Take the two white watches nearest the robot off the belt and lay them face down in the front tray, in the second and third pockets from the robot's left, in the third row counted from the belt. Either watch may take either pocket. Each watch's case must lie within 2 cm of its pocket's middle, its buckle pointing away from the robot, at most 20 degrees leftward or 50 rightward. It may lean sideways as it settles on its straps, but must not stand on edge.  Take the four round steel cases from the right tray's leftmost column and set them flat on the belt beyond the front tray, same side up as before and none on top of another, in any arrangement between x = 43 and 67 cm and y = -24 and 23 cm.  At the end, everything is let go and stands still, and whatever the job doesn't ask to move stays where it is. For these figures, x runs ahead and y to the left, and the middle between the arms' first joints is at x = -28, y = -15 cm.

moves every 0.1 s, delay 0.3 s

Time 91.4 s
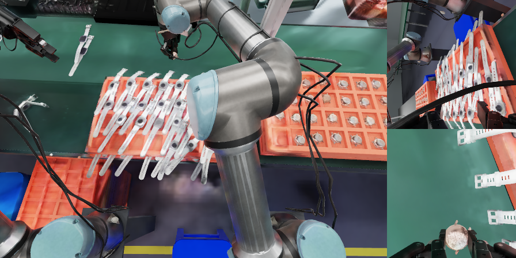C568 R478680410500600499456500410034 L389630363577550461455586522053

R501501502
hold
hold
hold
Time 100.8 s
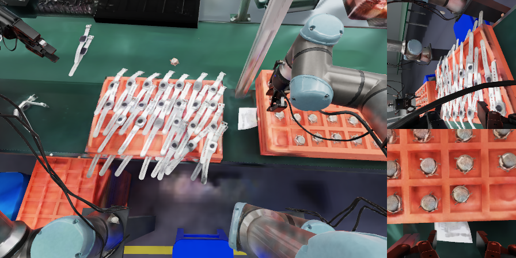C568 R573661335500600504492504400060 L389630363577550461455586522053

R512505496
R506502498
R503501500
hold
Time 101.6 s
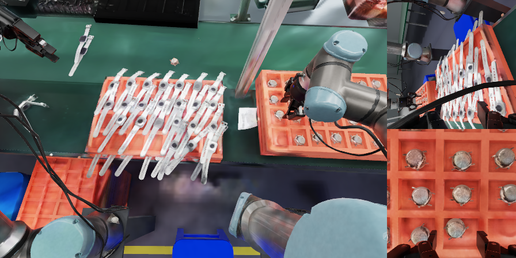C568 R583665332500600505495505400060 L389630363577550461455586522053

R499506500499500500481
R499512500498500500481
R499517500497500500481
R499521500496500500490
R499520500497500500492
R499519500
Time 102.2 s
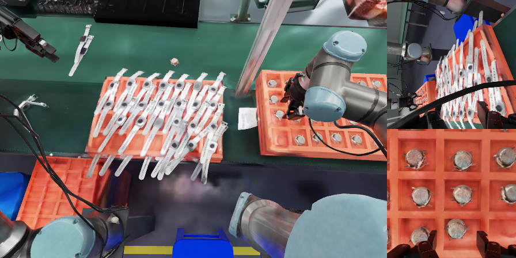C568 R583666332499600504495504400049 L389630363577550461455586522053

R499515500
R499512499
R500509499
R500507499
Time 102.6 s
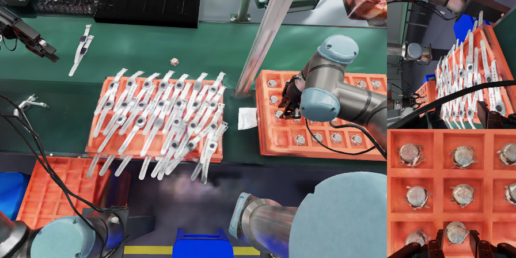C568 R583671332499600502495502400041 L389630363577550461455586522053

R500505497
R499503495
R499502493
R499502490
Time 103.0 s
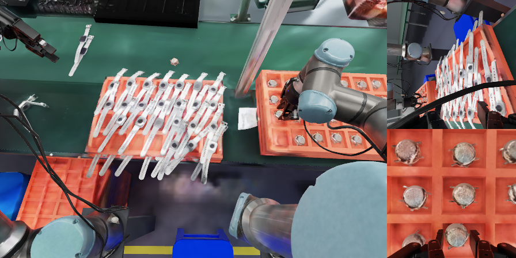C568 R583673332499600502495502400041 L389630363577550461455586522053

R499502489
R499502488
R499502490
R499501493
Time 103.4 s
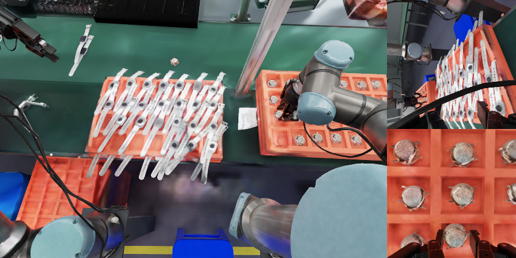C568 R583673331500600502495502400041 L389630363577550461455586522053

R500502497501500500500
R500502501503500499500
R500503502503500499500
R500503502
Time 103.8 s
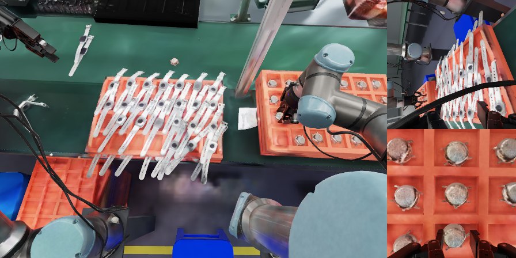C568 R583674329499600502495501400041 L389630363577550461455586522053

R500503501
R500503501
R500502500501500500460
R500502500500500500460
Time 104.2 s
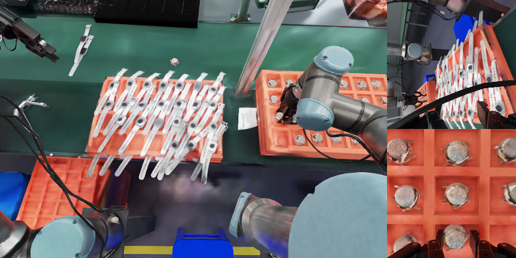C568 R583674330500600504495504400041 L389630363577550461455586522053

R499501500500500500460
hold
R500501500500500500465
R500500500500500500465
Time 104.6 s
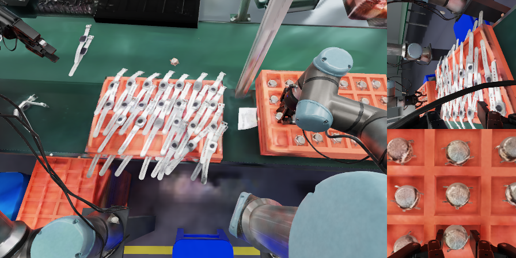C568 R583675330500600504495504400035 L389630363577550461455586522053

R500500500500500500465
hold
R500494500
R500488500
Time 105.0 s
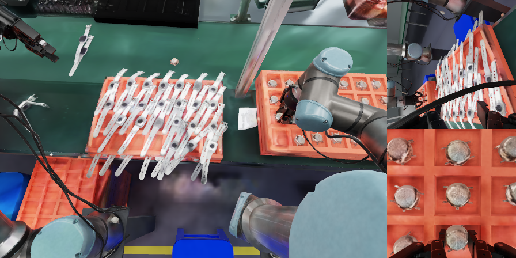C568 R583675330500600504495504400035 L389630363577550461455586522053

R500482499
R500479500
R500477500
R500476499
R500475499
R500479499
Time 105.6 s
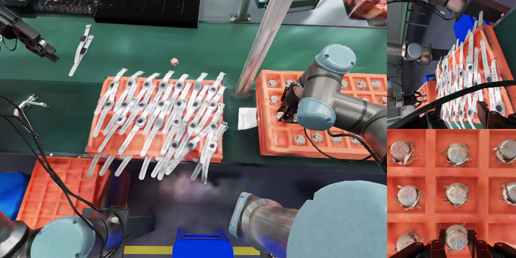C568 R583671330500600504495504400035 L389630363577550461455586522053

R500485499
R500490500
R501494500
R501497500
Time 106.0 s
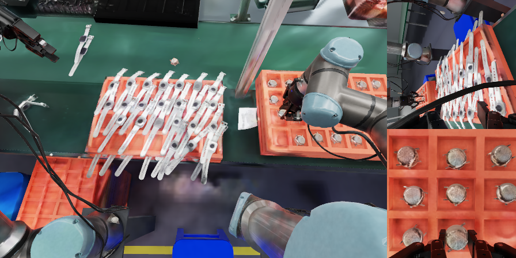C568 R582666329500600504495504400035 L389630363577550461455586522053

R501498500
hold
hold
hold
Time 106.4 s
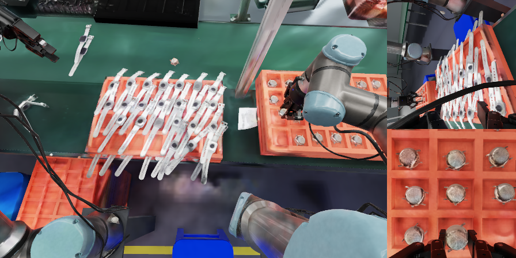C568 R583665329500600504495504400035 L389630363577550461455586522053

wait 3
R496499502
R486494506
R471487512499502501490
R452479518499504501490
R432471522498506501490
R412463523498507501490
R394456520498508501490
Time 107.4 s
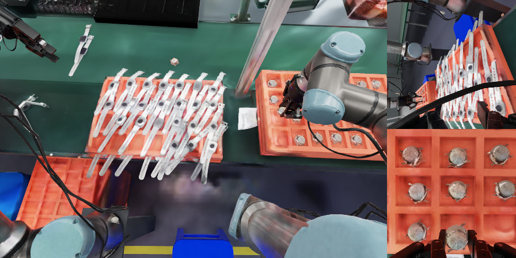C568 R579663331500600504494504400035 L389630363577550461455586522053

R380452514498509501490
R404462508498507501490
R398460500498507500490
R395459491498507500490
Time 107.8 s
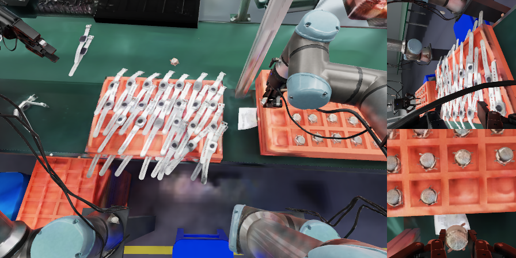C568 R558654337499600503488503401035 L389630363577550461455586522053

R388456483498508499490
R387456476498508499490
R395459471498507499490
R411465470499506499490
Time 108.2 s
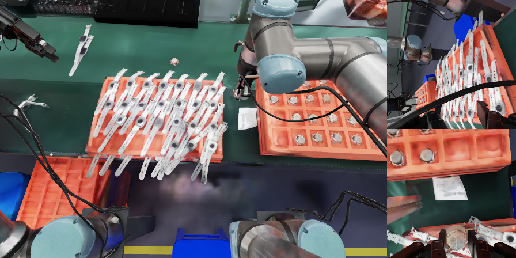C568 R533644337499600501482501402035 L389630363577550461455586522053

R433474474499504500490
R457483482
R475491489
R487496494
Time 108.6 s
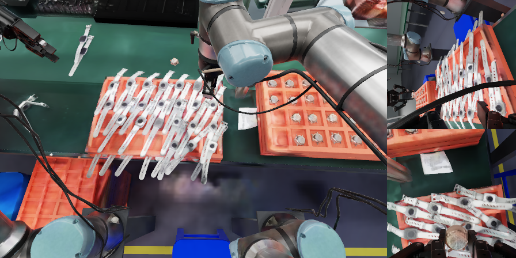C568 R509634331500600500476500403035 L389630363577550461455586522053

R493498497
R496500498
R498500499
hold
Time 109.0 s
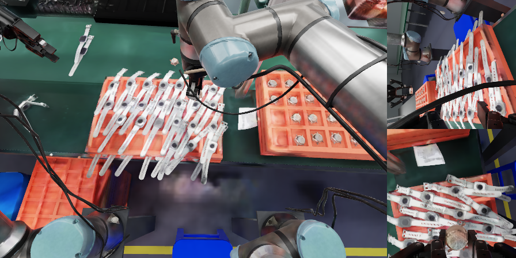C568 R503632328500600500475500403035 L389630363577550461455586522053

hold
hold
hold
R499500505
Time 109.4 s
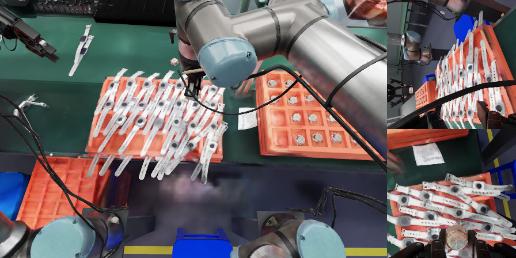C568 R502632328500600500475500403035 L389630363577550461455586522053

R493500518500501500490
R485500538500503500490
R475503562500504500490
R464509585500505500490
R455518606500506500490
R447531622500507500490
R457528598500506500490
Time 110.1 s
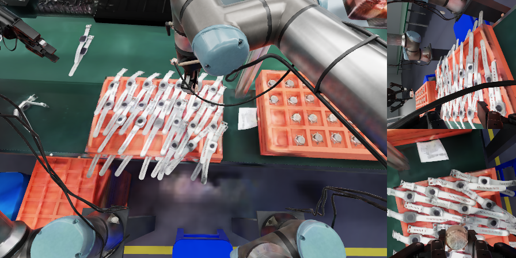C568 R498632338500600500473500404035 L389630363577550461455586522053

R454540603500506500490
R453554605500507499490
R462546583500505500490
R460560588500506499490
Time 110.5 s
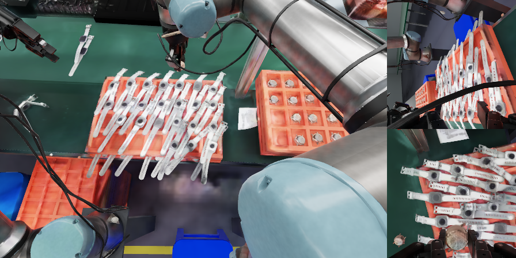C568 R487638364500600500468500405035 L389630363577550461455586522053

R459571587500506500490
R458584589500507500490
R467569568500505500490
R469572562500505500490
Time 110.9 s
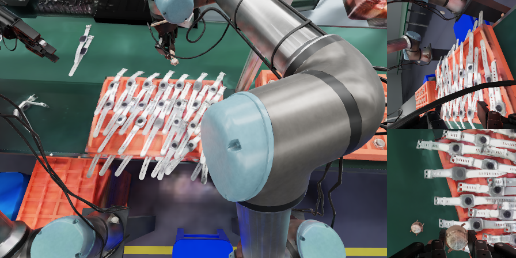C568 R477650386500600500463500407035 L389630363577550461455586522053

R473570552500505500490
R477565544500505500490
R482554534500504500490
R488538522
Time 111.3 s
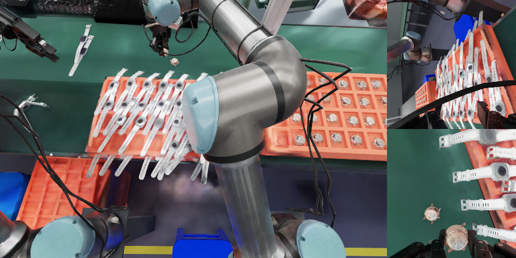C568 R469668404500600500459500409035 L389630363577550461455586522053

R493523513
R497512506
R499506503
R500503501
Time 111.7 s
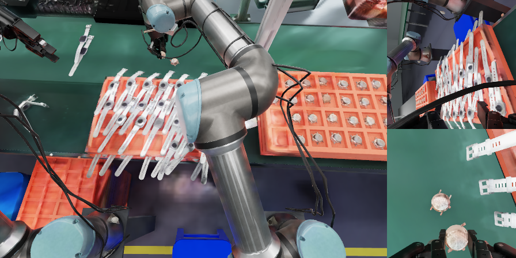C568 R464680412500600500456500410035 L389630363577550461455586522053

hold
hold
hold
hold
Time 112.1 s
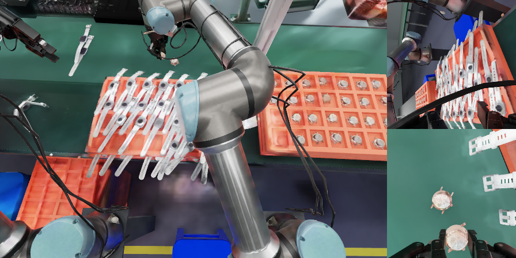C568 R464681412500600500456499410035 L389630363577550461455586522053

hold
R500505500
R500512500
R500518500
R500522500
R500518500
R500516499
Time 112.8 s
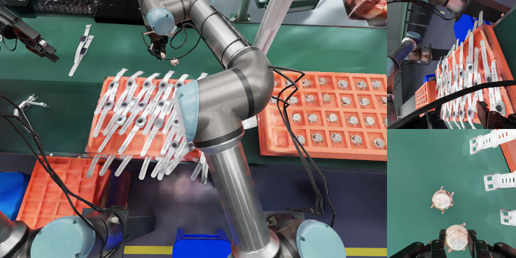C568 R464682412500600500456500410035 L389630363577550461455586522053

R500515499
R500513499
R500512499
R500509499
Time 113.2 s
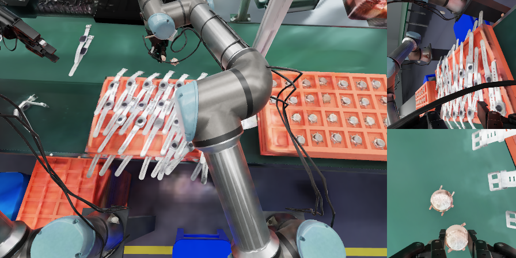C568 R464687413500600500456500410035 L389630363577550461455586522053

R500507499
R500505500500500500514
R500503500500500500513
R500502500500500500513
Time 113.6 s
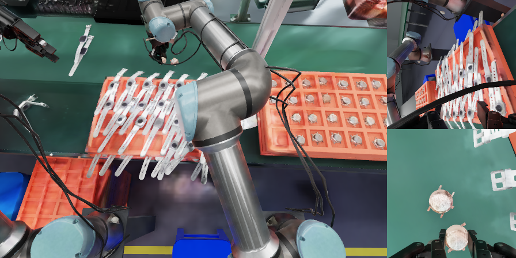C568 R464690412500600500456500410035 L389630363577550461455586522053

R500501499500500500513
R500501499500500500512
hold
hold
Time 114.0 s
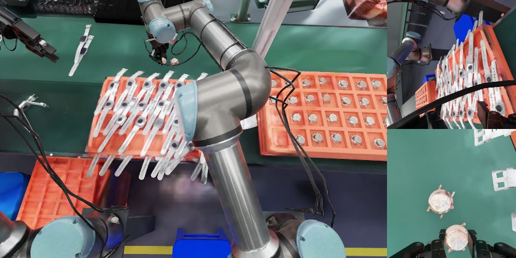C568 R464690413500600500456500410041 L389630363577550461455586522053

hold
R500492500
R500486500
R500480500500500500513
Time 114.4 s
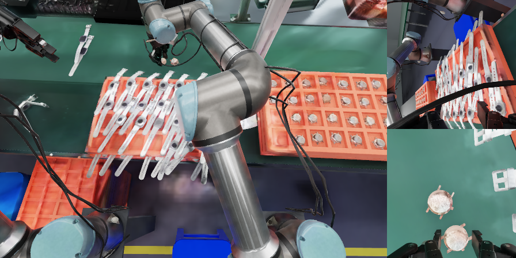C568 R464691412500600500456500410047 L389630363577550461455586522053

R500476501500500500513
R500474501500500500513
R500473501500500500513
R500475501
R500481501
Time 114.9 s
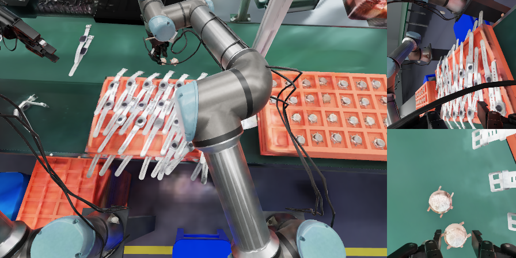C568 R464687412500600500456500410056 L389630363577550461455586522053

R500486500
R500491500
R500494500
R500496501
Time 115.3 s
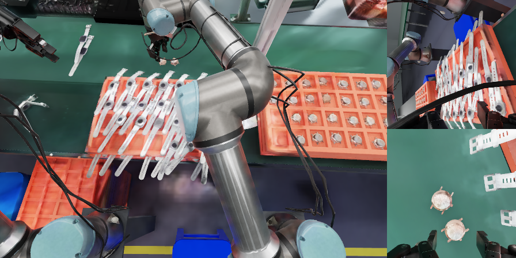C568 R464682412500600500456500410060 L389630363577550461455586522053

R500497501
R500498501
hold
hold
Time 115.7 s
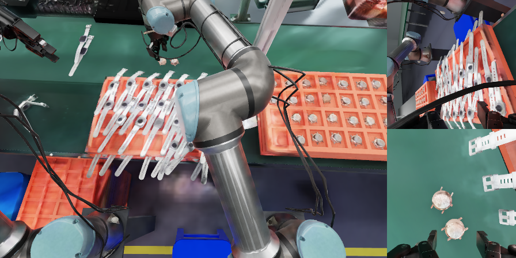C568 R464681412500600500456500410060 L389630363577550461455586522053

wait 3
R501498498
R504489493
R508476485500498500500
R514461475
R520445463500497500500
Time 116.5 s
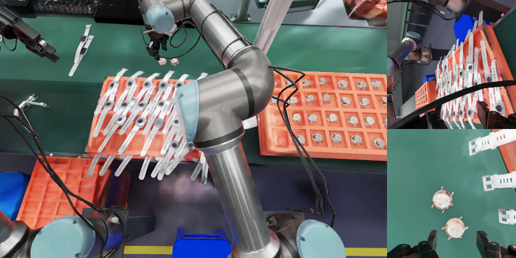C568 R464680412500600500456500410060 L389630363577550461455586522053

R527432449500496500500
R534423434500496500500
R541417418500495500500
R548417403500495500500
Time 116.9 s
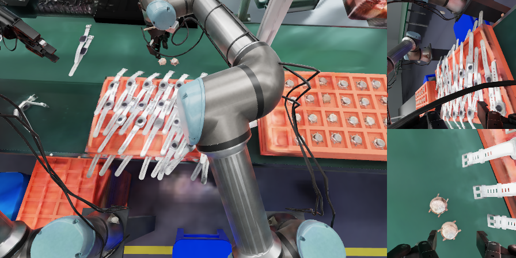C568 R467672407500600500457500410060 L389630363577550461455586522053

R539437421500496500500
R543441410500495500500
R547447398500495500500
R554451381500494500500
